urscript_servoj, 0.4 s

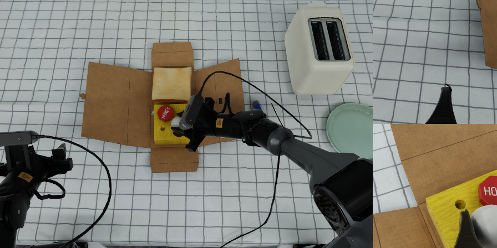R joints 31 105 -57 -84 -31 60, 330 31 94, 29 76 -58, 94 -35 1, 35. L joints 7 40 -34 -3 43 2, 217 316 195, 70 6 -71, 9 -100 0, 62. Camera -2 7 857, 39 1 -92, 1 -100 0
servoj([0.5389, 1.8382, -0.9949, -1.4641, -0.5329, 1.0513]) # right
rq_move(166) # right
servoj([0.1264, 0.6899, -0.6011, -0.0451, 0.7572, 0.0315]) # left
rq_move(97) # left

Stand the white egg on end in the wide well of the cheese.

servoj([0.5315, 1.8680, -0.9635, -1.3409, -0.5640, 0.8975]) # right
rq_move(255) # right
servoj([0.1229, 0.6875, -0.5844, -0.0434, 0.7353, 0.0219]) # left
rq_move(96) # left
